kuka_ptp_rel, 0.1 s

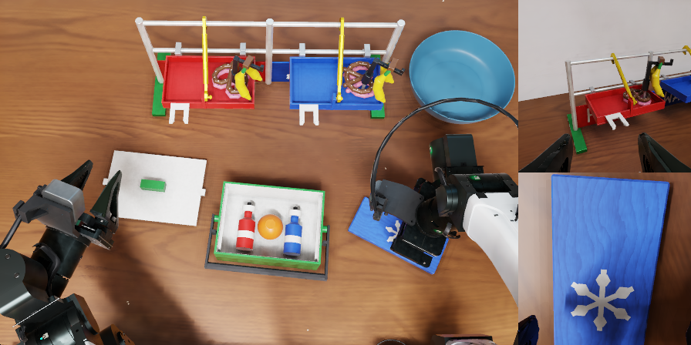R joints 4 83 43 -46 -9 -63, 232 -220 46, 6 15 -99, 90 -43 0, 88. L joints 33 32 11 17 55 1, 257 257 239, 93 -36 -3, -36 -93 0, 41. Camera 28 32 901, 33 1 -94, 1 -100 -1

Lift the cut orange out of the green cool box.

R: PTP_REL {A1 0.67, A2 -0.17, A3 0.52, A4 -0.27, A5 0.12, A6 0.33}
R: GRIP(87.4)
L: GRIP(41.7)
